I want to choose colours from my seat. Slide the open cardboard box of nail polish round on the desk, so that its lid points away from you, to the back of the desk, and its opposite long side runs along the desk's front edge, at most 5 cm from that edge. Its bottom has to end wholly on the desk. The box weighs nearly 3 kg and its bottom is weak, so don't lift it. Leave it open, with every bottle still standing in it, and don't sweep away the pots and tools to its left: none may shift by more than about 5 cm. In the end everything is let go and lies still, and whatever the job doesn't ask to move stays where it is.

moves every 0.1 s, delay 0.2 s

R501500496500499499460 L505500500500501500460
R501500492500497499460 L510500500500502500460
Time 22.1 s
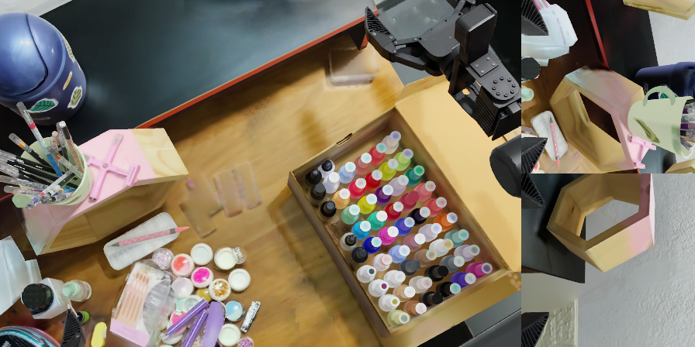C578 R549740378448524582584499554108e621739250 L423746259496559581600499506108e489729159

R502501485499495498460e528495501 L519500500499504500460
R504501481499494497460e536493501 L525500500498505501460
R505502475499492494475 L532500502498506501474
R504503470498491494485 L536501503498507500484
R505502469499491495494 L538501504498507500493
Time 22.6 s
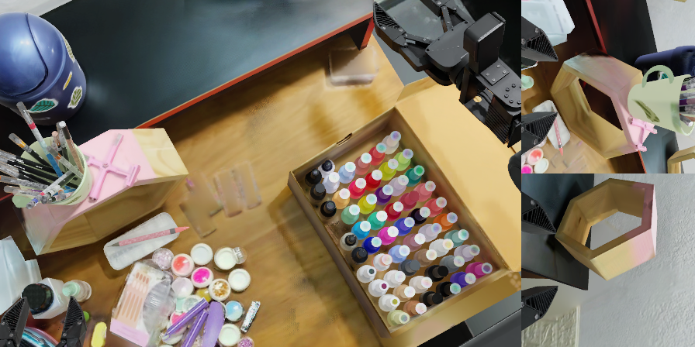C578 R550740371442526577579497561057e630738250 L430746260499559580600500501057e491728157

R506502470499491495500e533488492 L538501505498507501500
R506503469498490495500e533486493 L538501507498508501500
R507502470499490494500 L538502508498508501500
R505502482499495496500 L523502505499505501500
R504503482499495497500 L524502506498505500500
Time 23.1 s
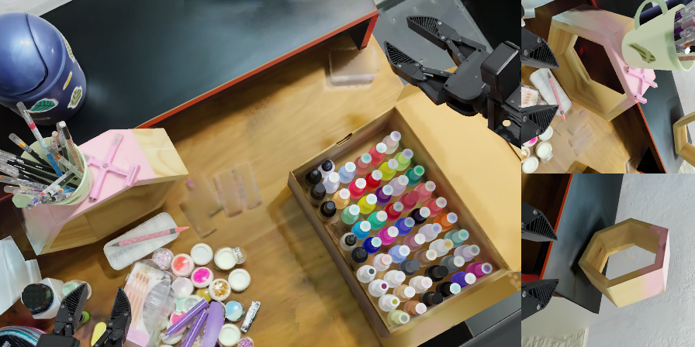C578 R552740356432533565567492574046e644733247 L448745263508562578599502488046e494727153

R504502475499492496500 L530501509498506501500
R504502482499494497500 L523500507499505501500
R504502482499494497500 L523501507499505500500
R504502474498492496500 L529502510498506501500
R506502470499491495500 L536501514498508501500
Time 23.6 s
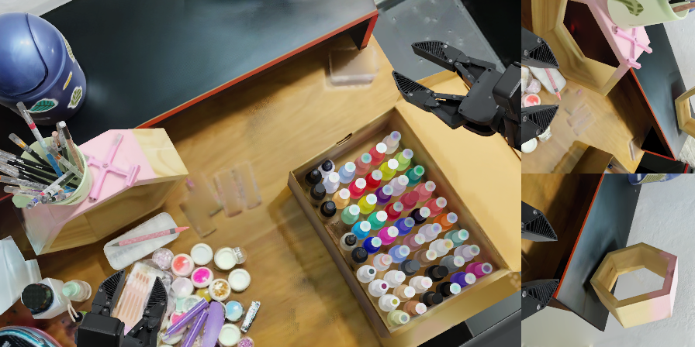C578 R554741346427538557558489581046e653728244 L460746267514564576598502479046e492726153

R506503469499491494500 L536501515499508501500
R506504469498490494500 L535501516499508501500
R505504469498490495500 L536501516498508501500
R506504470499491495500 L535500517499508501500
R506504469499491495500 L535500518499508501500
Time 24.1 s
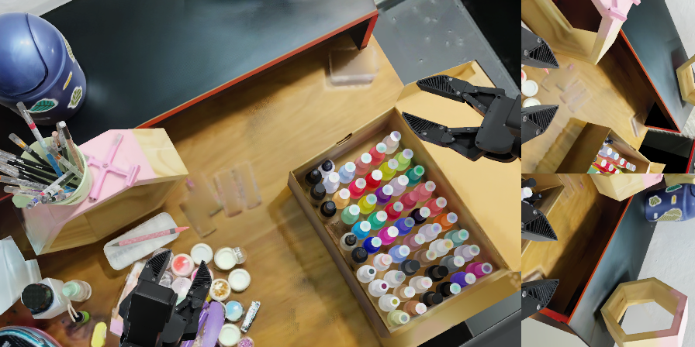C578 R556742331422546543542487590046e663720241 L476747274522567571595503468046e486726157

R506504469498490495500 L534501518499508501500
R505504469498490495500 L534500519499508501500
R505504470499490495500 L533501519498508501500
R505504470499490495500 L533501520499508501500
R506505470499491494500 L532501521499508501500
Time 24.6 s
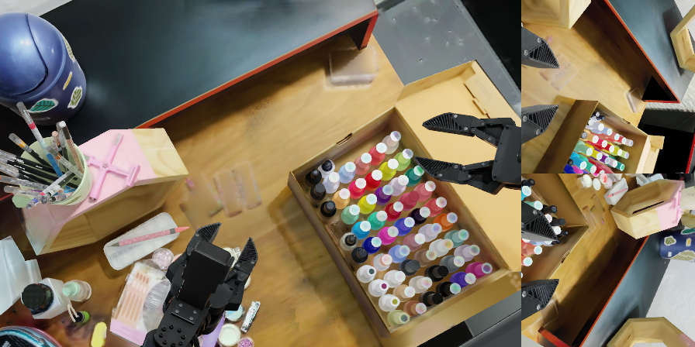C578 R559744315420554528524487596046e671711238 L493749283530570565590503456046e476728170

R506505469499491494500 L533503520498508501500
R505505468498490495500 L532502522499508501500
R505506469498490495500 L532502522499508501500
R505506470498490495500 L531503521499508501500
R505506469498490495500 L531503522499508501500
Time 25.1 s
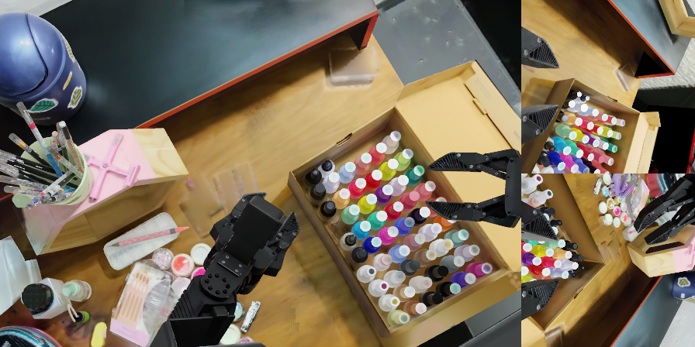C578 R562746300422561513506487599046e677702236 L508750294537572559583503444046e471730189

R505506469499490495500 L530504522498507501500
R505507469499490495500e510479504 L530504523498507502500
R505508469498490495500e509479506 L529505523498508502500
R505508469498490495500 L529505523499508501500
R503504481499494497500 L517502514499505501500
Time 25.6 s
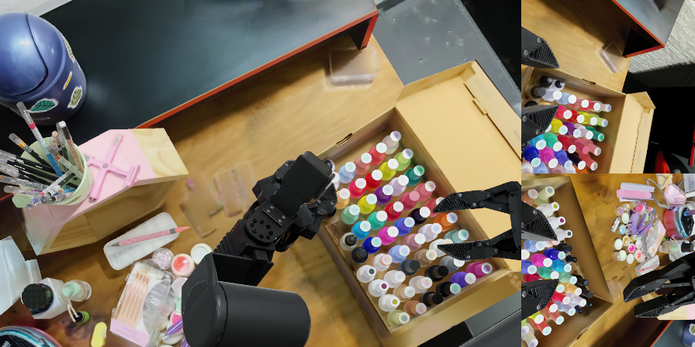C578 R565749285427568498487490599046e682693236 L523753305543575551575502434046e472729208

R502505481499494497500 L517503514499505501500
R504508475499492496500 L522506520499506501500
R504509468498490495500 L528507524498508501500
R504510468497490495500 L527507525498508501500
R504511471498491496500 L523507524499507501500
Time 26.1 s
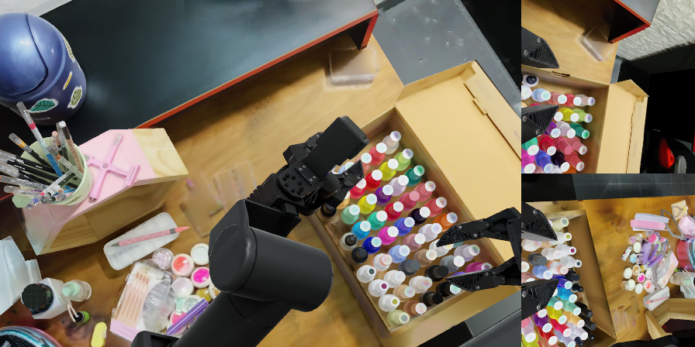C578 R567753273433573487473492596046e684687240 L534755315547576545568502426046e475727221

R504510476498492496500 L518508519498505501500
R503508480498493497500 L514506515498504501500
R501504490499496498500 L509503509
R501504491499497499500 L507503508500503500500
R501505492500497499500 L507504508
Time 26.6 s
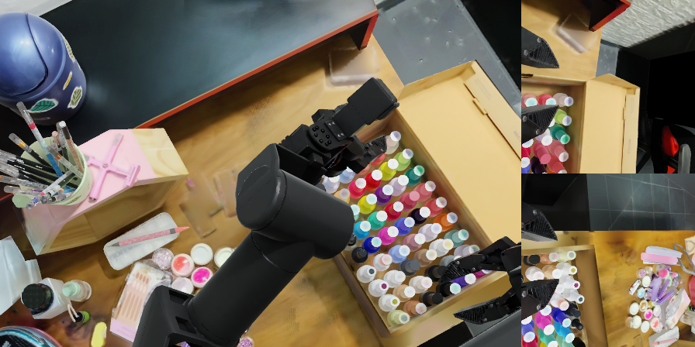C578 R569757262441577476460497592046e685683246 L543759326550578538560500420046e479722234

R501505491500497499500 L507503508499502501500e500491511
R501504492499498499500 L507503506e498491511
R501504494499498499500 L503501507500502501500
R501504496 L503502505
R501503497500499499500 L503502504
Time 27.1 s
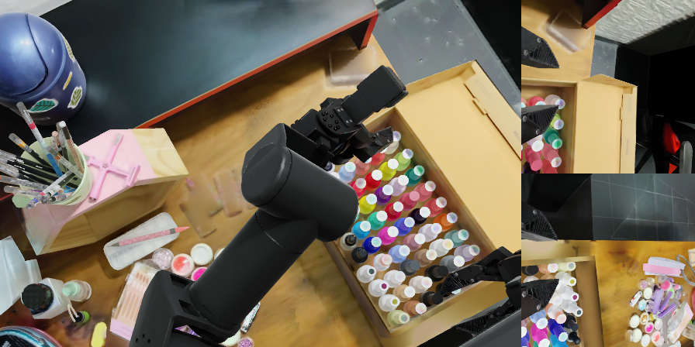C578 R570759258443578473456499590046e685682250 L546760329551579536558500418046e480720238

R501503496500498499500e500497511 L505502504500502500500
R501503496e499497511 L504502504
R501502497500499499500 L503501503
R501501499 L502500501
Le497496503
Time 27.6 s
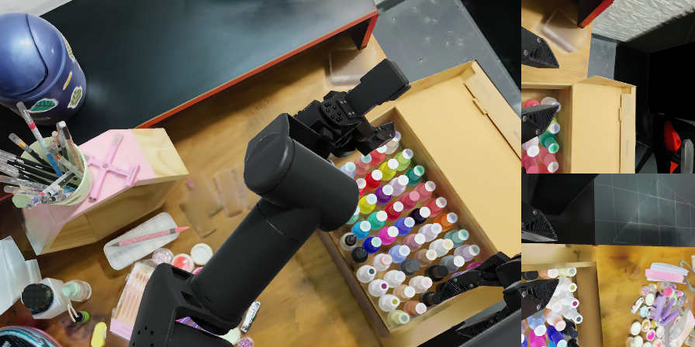C578 R570761256445579472454499589046e685681253 L547761332551579534556500417046e480718240

Le497496503
L498500501
hold
hold
hold
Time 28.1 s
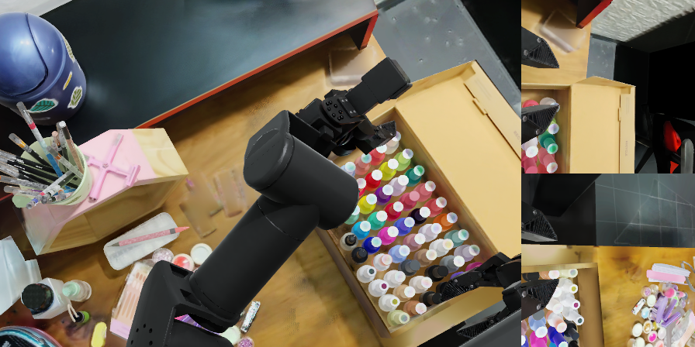C578 R570761256445579471453500588046e685681254 L548761332551579534556500417046e480717241

hold
hold
hold
R500505500 L500504501
R500509501 L499509502
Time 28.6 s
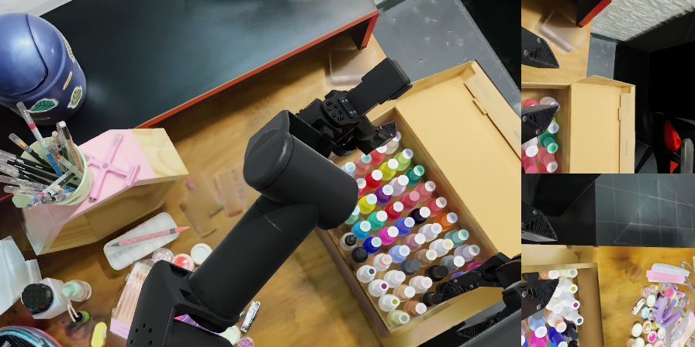C578 R570761256445579471453500588046e684681254 L548761332551579534555500417046e480718240

R501517500499499500500 L499517500501499498500
R501520500 L499522499
R501516500500499499500 L499518497
R500512499 L500513499
R500512500 L501513499500500499500
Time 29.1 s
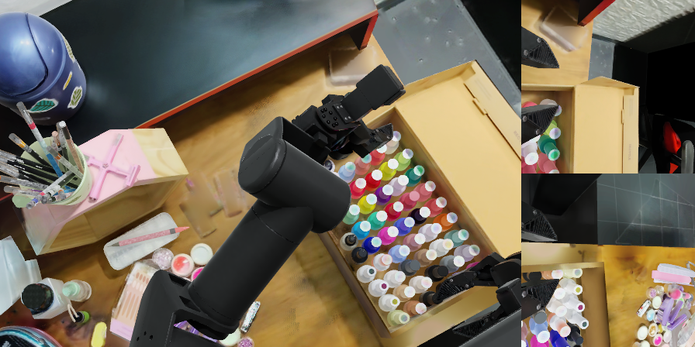C578 R570767256446579471453500588046e683682259 L548767332552577536556500417046e480720238

R501512500 L500514498e496501497
R500509500 L499512499e496499498
R500507500 L498508500
R500506500500499501487 L500505500500500500487
R500506500500499500487 L500506499500499500487
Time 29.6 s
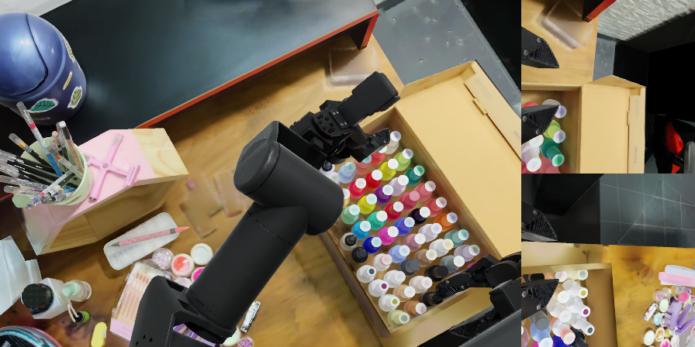C578 R570772256446579471452500588046e682683263 L548773332553577536556500417046e480721237

R501507501500500500490 L500507499500499500490
R500506501 L501508499
R500505500 L501505499e496497501
R500502500500500500467 L501503498500500500467e496497501
R500501500500500500467 L499500501500501500467
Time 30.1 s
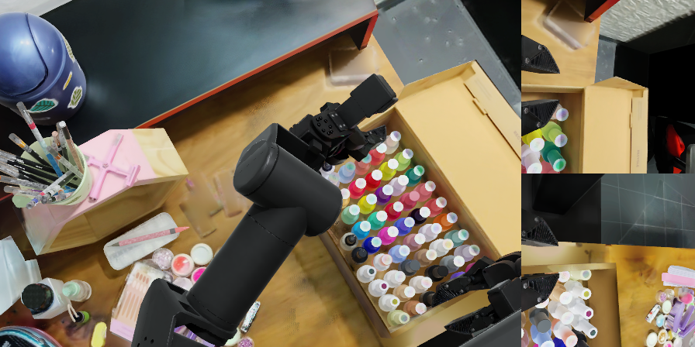C578 R571775256446579470452500588034e682684263 L548775332553577536557500418033e480721236

R500501500500500500477 L500500501500500500477
L501500499500500500495
L502500498
L502500498
L502500499
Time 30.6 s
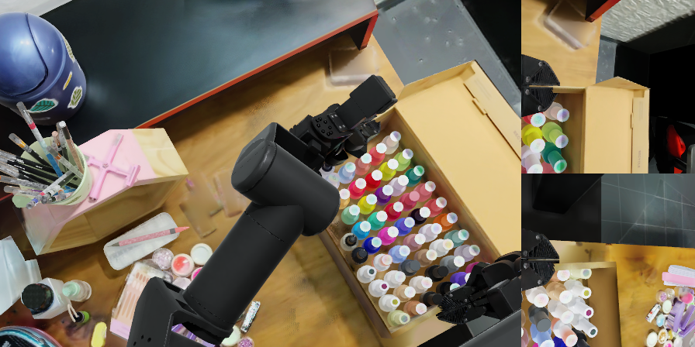C578 R570775256446579470452500588002e682685263 L547776333553577537557500418003e479720236

L502500499
L502500499
L502500499
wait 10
L500500499
R500500500 L499500500
R500500500500499500499 L497500499499499499498
L495500498
R500500499500497500499 L490500496500497500498
R500500499500495500499 L486500495500495500498
R499500500500493500499 L481500493500493500498
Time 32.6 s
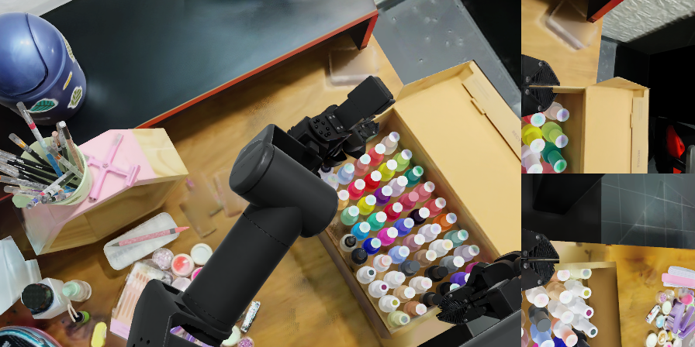C578 R570775256446579469450500587002e681685263 L546776332553577537558500418003e478721235

R499500501500492500499 L477500492500492500498
R500500502501491500499 L473500491500490500497e488505481
R500500500500500500499 L500500500500500500498
R500500500500500500499 L500500500500500500497
R500500494501497500499 L506500502
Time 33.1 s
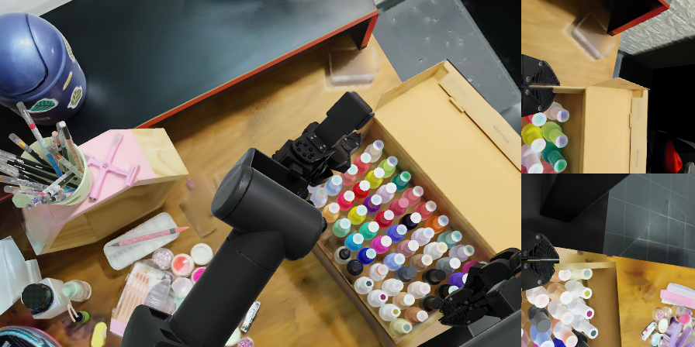C578 R571775255450579464442501582003e680686266 L539776328549576542566499425003e475724228

R499500496 L506499503
R499500496 L504499502
R500499496 L502498501
R501498496 L507498503
R499498492 L507499503
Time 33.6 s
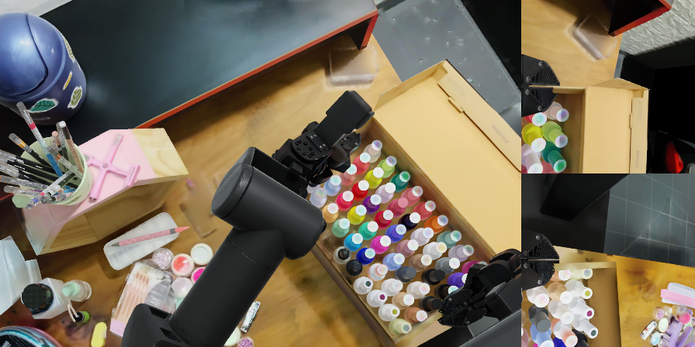C578 R571775255450579464441500581002e680686266 L539776328548577542567499426003e475723228

R498498492 L510499505
R498498493 L509498505
R499498494 L515498508
R497498489 L517498509
R497498489 L512497506
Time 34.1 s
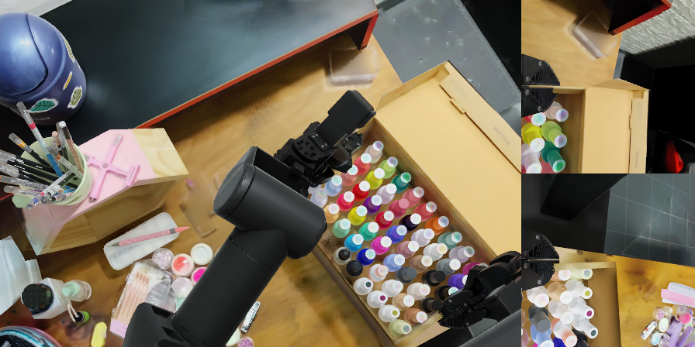C578 R571776254450579465442500581002e680686266 L539776327548577542567498426004e476724229

R498497488497499500499 L517497508
R498497491e500505494 L520498510
R499498493 L523498514e514500512
R498498496 L527499520504501499498e519501516
R498498500 L533499527505500499498e524501520
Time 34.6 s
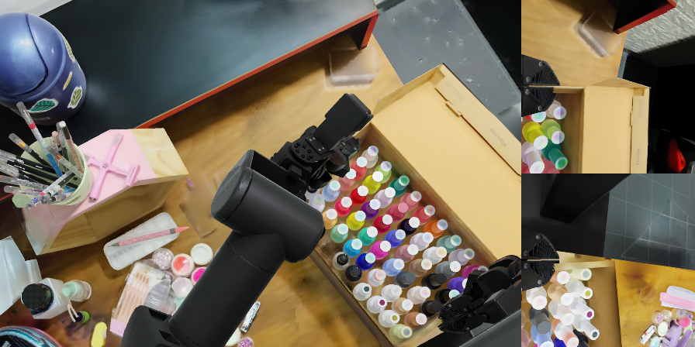C578 R571775252451579464441501581003e680687265 L537775324548578540567497426003e475724227

R498498503 L538501533505500499497e528501525
R498499505 L542502538506501499497e531501528
R500500504 L541498534506502499497e529501526
R500500504 L536500531506502499497e526500524
R499500504 L539498533506502498497e526499526
